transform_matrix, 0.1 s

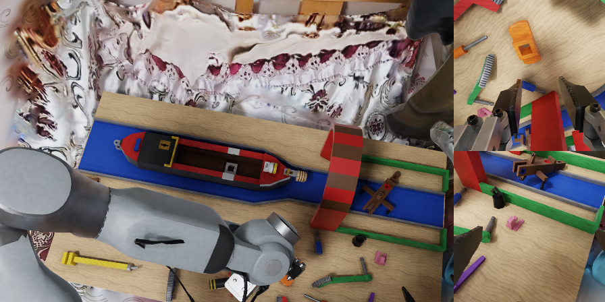R 301 -326 233, 79 23 -57, 27 -96 -1, 100. L 347 -63 218, 21 -28 -94, 72 69 -4, 36. Camera 106 59 1290, 40 1 -92, 3 -100 0
right matrix: 0.549 0.272 0.791 0.301 0.145 -0.962 0.230 -0.326 0.823 -0.011 -0.568 0.233; gripper: 0.100
left matrix: -0.658 0.724 0.206 0.347 0.670 0.688 -0.278 -0.063 -0.343 -0.045 -0.938 0.218; gripper: 0.036

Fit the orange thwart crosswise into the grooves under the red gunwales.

left matrix: -0.715 0.666 0.215 0.329 0.626 0.746 -0.228 -0.064 -0.312 -0.028 -0.950 0.211
